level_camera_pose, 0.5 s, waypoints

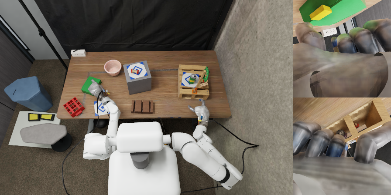R 368 1261 592, -47 53 70, -86 -12 -49, 95, tips -57 -118 216, -67 -232 217, -19 -163 137, 1 -167 131, 22 -172 125. L -438 1257 783, -29 77 57, -80 -52 30, 55, tips -48 131 216, -49 206 218, -11 152 136, 10 155 132, 31 158 127. Camera 1350, -1 89 46, 100 1 0
R592815398453553570414488451095t500500500i500500500m500500500r500500500l500500500 L390814446471577557420448530055t500500500i500500500m500500500r500500500l500500500

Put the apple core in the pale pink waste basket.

L394808445475578557422449536057
